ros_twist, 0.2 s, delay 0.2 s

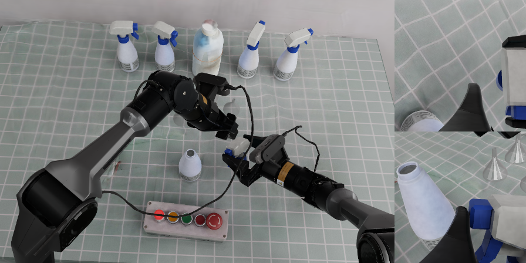R 325 -107 116, 57 75 -33, 73 -65 -22, 74. L 347 -65 174, 8 -51 -85, -51 -76 41, 55. Camera -2 3 861, 44 -2 -90, 2 -100 3

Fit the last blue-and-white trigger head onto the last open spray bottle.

right_twist: {linear: {x: 0.002, y: 0.003, z: 0.001}, angular: {x: -0.02, y: 0.00, z: 0.04}}
right_gripper: {position: 0.063}
left_twist: {linear: {x: -0.002, y: -0.007, z: 0.003}, angular: {x: 0.00, y: 0.02, z: -0.01}}
left_gripper: {position: 0.054}
